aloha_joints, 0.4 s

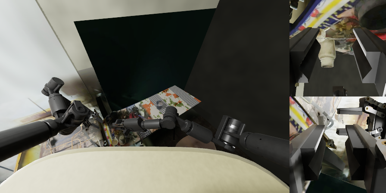R joints -53 89 27 -89 47 44 -105, 396 180 151, 19 85 -48, 10 47 87, 20. L joints -140 -103 43 -71 7 135 -50, 441 318 89, -22 -68 -70, 95 -33 2, 33. Torso joints 214. Base. Camera 115 -1 719, 68 0 -73, 0 -100 0
[-2.438, -1.795, 0.754, -1.243, 0.124, 2.358, -0.876, 0.43, -0.922, 1.562, 0.469, -1.546, 0.824, 0.776, -1.833, 0.26, 0.214, 0.000, 0.000, 0.000]

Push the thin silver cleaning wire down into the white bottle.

[-2.435, -1.901, 0.618, -1.386, 0.113, 2.456, -0.934, 0.41, -0.922, 1.561, 0.469, -1.546, 0.824, 0.776, -1.833, 0.26, 0.214, 0.000, 0.000, 0.000]
